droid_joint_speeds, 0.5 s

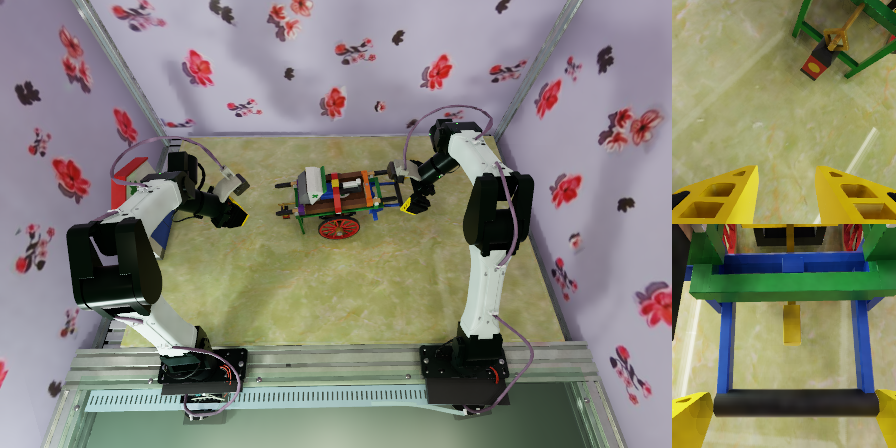R joints 4 129 111 -74 -36 -94, 427 -193 97, -6 58 -81, 100 10 0, 93. L joints 4 99 68 -43 35 46, 365 242 106, 26 -56 -79, -75 -63 20, 33. Camera -106 -5 847, 50 -1 -86, -1 -100 0

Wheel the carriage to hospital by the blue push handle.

[0.00, 0.00, 0.00, 0.00, 0.00, 0.00, 0.00, 0.03, -0.36, -0.14, -0.04, -0.42, -0.60, 0.65]
